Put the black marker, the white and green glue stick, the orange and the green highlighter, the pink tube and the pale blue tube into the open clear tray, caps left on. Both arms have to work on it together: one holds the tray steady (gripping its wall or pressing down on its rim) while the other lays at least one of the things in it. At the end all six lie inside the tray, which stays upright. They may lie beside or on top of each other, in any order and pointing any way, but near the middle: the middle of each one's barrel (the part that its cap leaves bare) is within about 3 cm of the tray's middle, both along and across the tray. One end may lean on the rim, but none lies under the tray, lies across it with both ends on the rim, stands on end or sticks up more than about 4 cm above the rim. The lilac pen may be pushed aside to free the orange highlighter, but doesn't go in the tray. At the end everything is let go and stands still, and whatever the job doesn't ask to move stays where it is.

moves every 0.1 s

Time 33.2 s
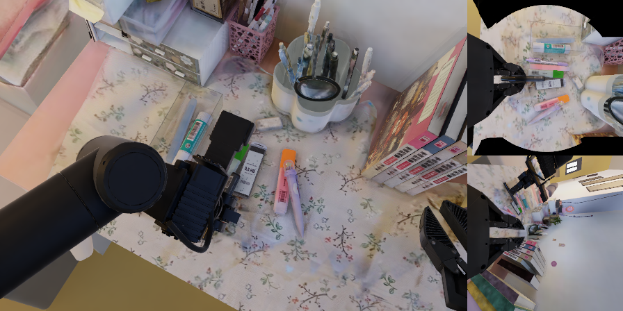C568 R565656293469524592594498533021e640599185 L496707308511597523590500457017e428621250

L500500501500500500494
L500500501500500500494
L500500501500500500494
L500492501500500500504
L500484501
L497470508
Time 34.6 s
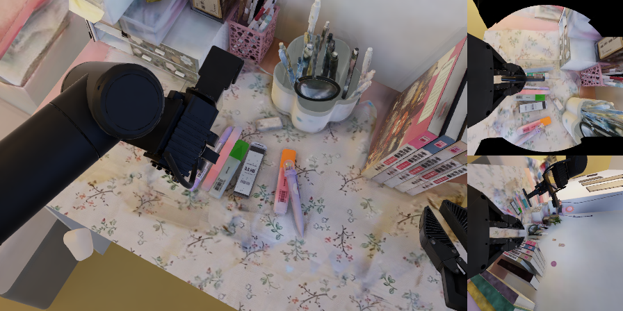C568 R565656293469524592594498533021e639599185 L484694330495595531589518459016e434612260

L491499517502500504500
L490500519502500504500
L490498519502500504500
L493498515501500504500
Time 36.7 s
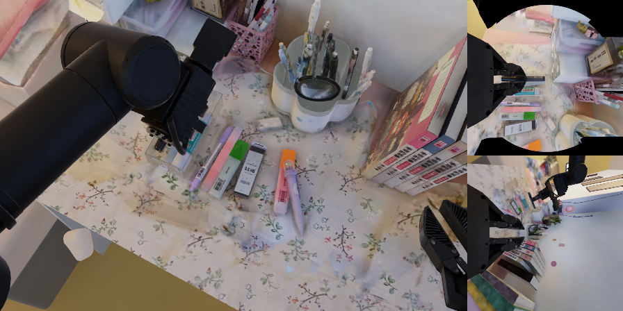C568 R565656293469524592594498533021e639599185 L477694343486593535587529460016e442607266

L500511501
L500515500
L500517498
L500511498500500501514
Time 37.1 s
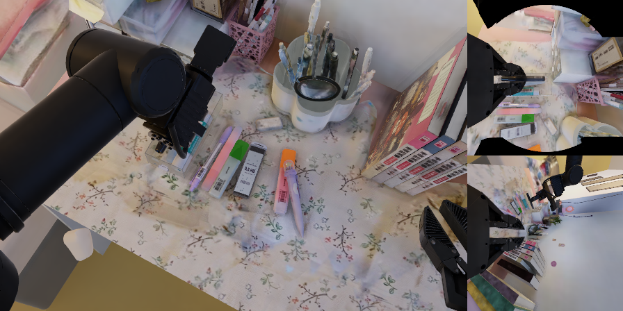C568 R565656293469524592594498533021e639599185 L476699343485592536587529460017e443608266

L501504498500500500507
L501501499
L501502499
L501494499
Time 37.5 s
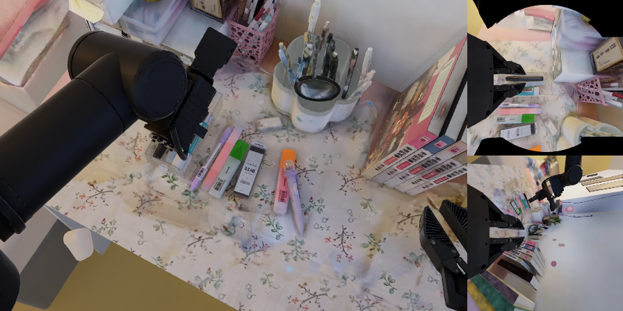C568 R565656293469524592594498533021e639599185 L477699343485592535587529460024e443608266

L501485498
L510483493498500496500
L520486488496501492500
L526496483495502490504
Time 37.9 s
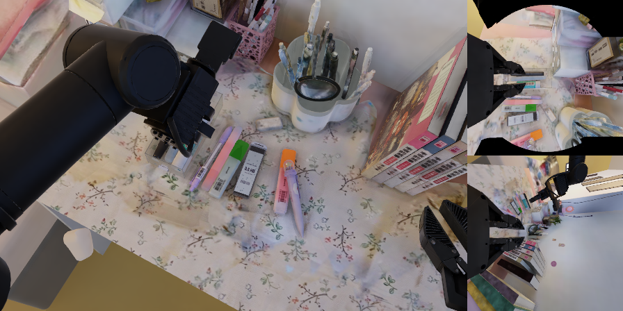C568 R565656293469524592594498533021e639599185 L482694339493595532588521458024e441608265

L529502481495502489500
L527506479495501489500
L523505482495501491505
L518504486496501493500
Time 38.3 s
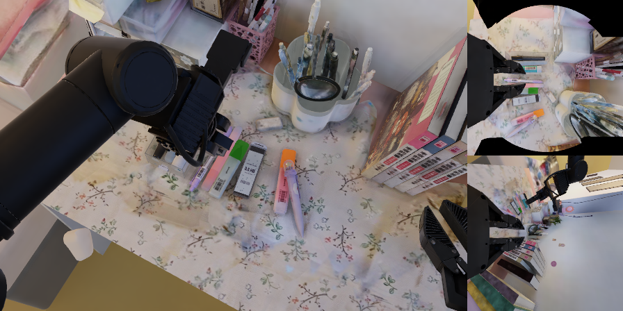C568 R565656293469524592594498533021e639599185 L492695333506596526589506455028e440609264

L516503488497501494500
L514503490497500495500
L510503492498500496500
L507502495499500497500
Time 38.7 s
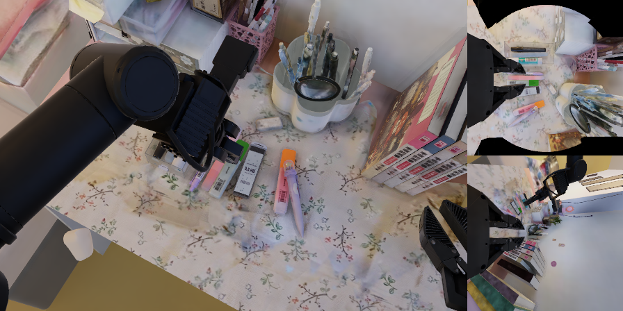C568 R565656293469524592594498533021e639599185 L497696329513597523589499454030e440611263

L506502495499500497500
L506501495498500497500
L506501495498500498500e499498500
L506502495499500498500
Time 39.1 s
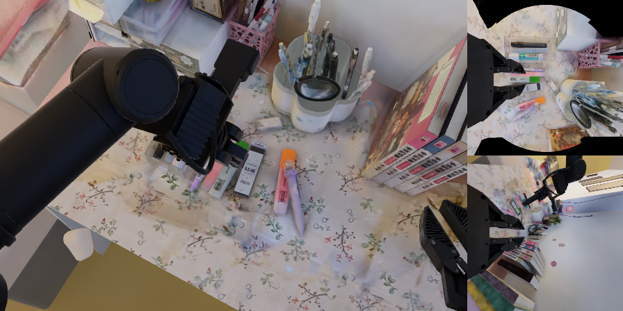C568 R565656293469524592594498533021e639599185 L500696328516597521589495455030e439611263

L506501496499501498500
L504501496
L501501498
hold
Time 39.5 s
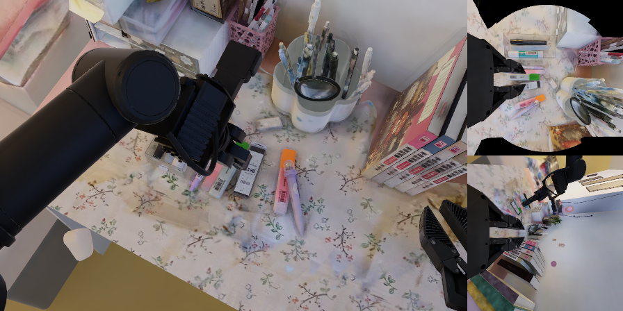C568 R565656293469524592594498533021e639599185 L501696327518596520588493454030e440611263

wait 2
L505502504499500498500
L509504509499500497500
L515505517498499496500
L521506523497499495500
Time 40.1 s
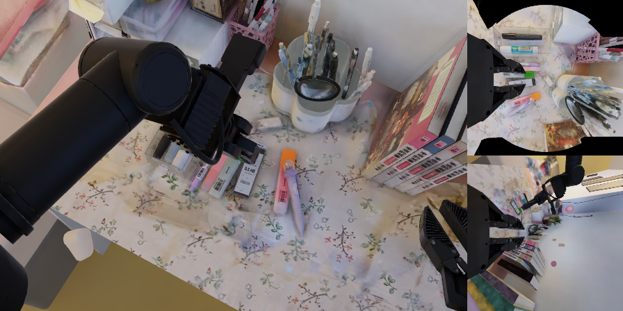C568 R565656293469524592594498533021e639599185 L506698331523596517588487454030e446610266

L523506526497499494500
L521507526497499494500
L511512519499499497500
L504515511
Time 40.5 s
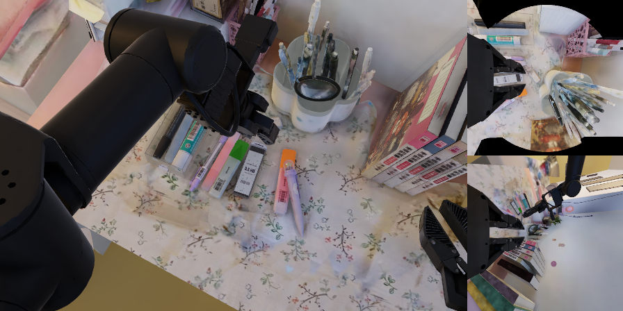C568 R565656293469524592594498533021e639599185 L514702340530594515587479455030e460607271

L497516499
L495514491
L492508484
L490503480
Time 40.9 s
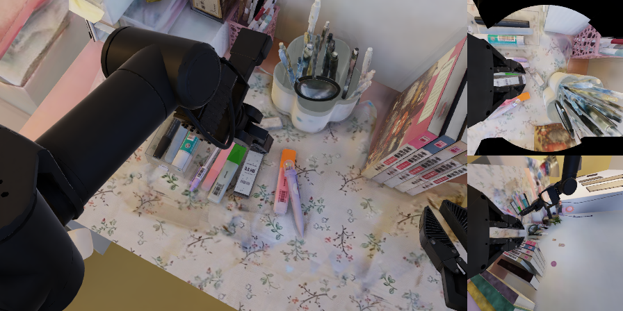C568 R565656293469524592594498533021e639599185 L511706336529595515587481455030e456609269

L491501478
L491501478
L493495481
L494490485
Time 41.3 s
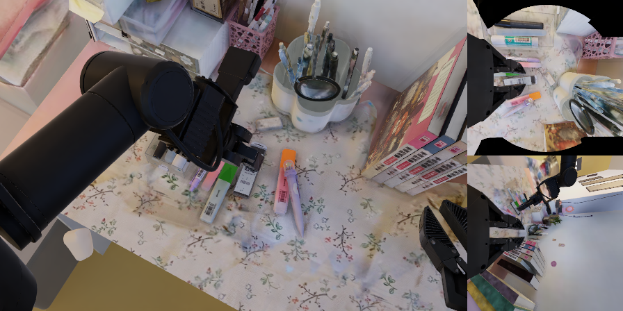C568 R565656293469524592594498533021e639599185 L507705329529595515587480455030e444612264

L489488482501500502500
L481491476502500505500
L478495471503501505505
L479497471503501505505
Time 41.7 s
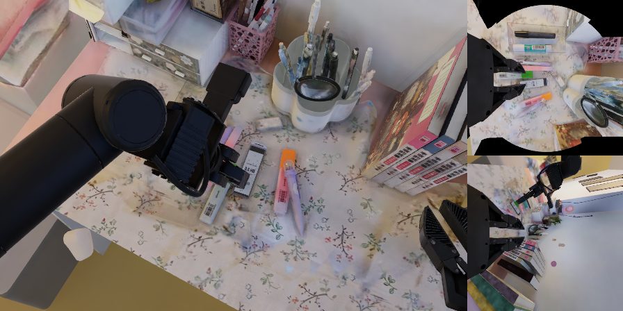C568 R565656293469524592594498533021e639599185 L499701319522596518588488455032e434614258

L481498474503500505500
L491499485502500503500
L493499487501501502500
L491498487501500502500
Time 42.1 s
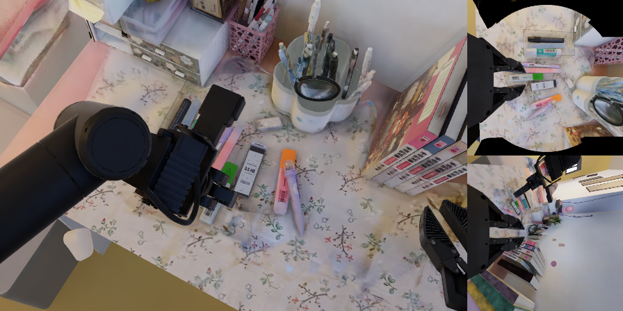C568 R565656293469524592594498533021e639599185 L494701312517596520589494454034e427615253

L489500487501500502500
L492500489501500502500
L494500491
L497500494
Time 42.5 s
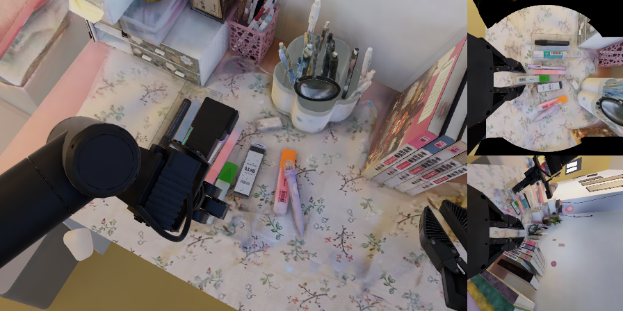C568 R565656293469524592594498533021e639599185 L491700309515597522589497454034e424616250

L497500495501500501500
L496500495e497505494
L496500493500500501500
L495500494
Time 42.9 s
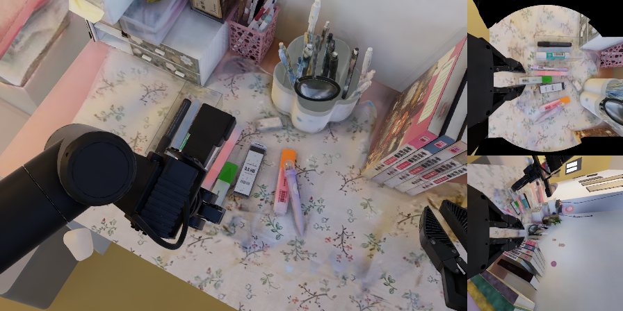C568 R565656293469524592594498533021e639599185 L489700307513597522589499454034e423617248

L497499494501500501500
L498500496
L501500498
L500500499
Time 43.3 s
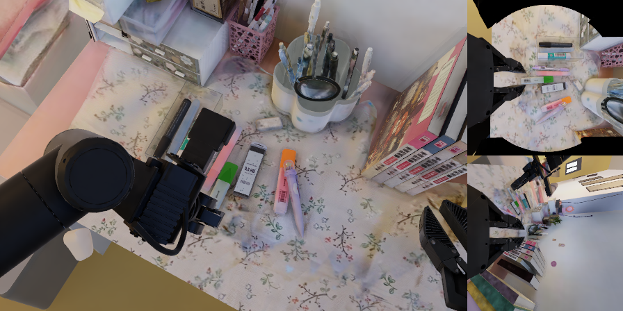C568 R565656293469524592594498533021e639599185 L489700306512597523589500454034e422617248

hold
L503501503500498500500
L506502507500496500500
L510505509500495500500
L511509510500494500500
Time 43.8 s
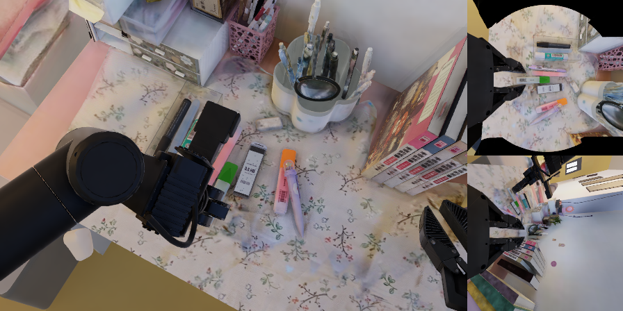C568 R565656293469524592594498533021e639599185 L492701309511596524591501459034e425618249

L507514506499497500500
L502517501
L499516499
L501515498
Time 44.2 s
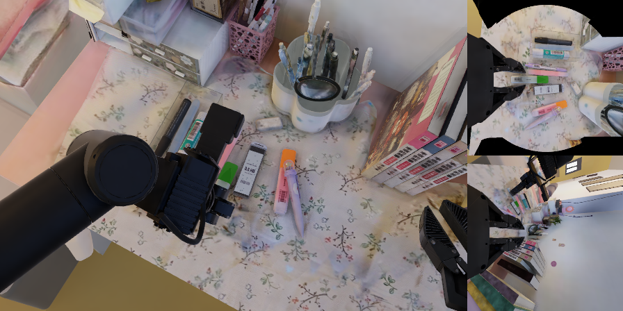C568 R565656293469524592594498533021e639599185 L493707311510597524592500460034e428620250

L501508498500499500482
L500503498500499500482
L500501499500500499486
L500501499500500499494
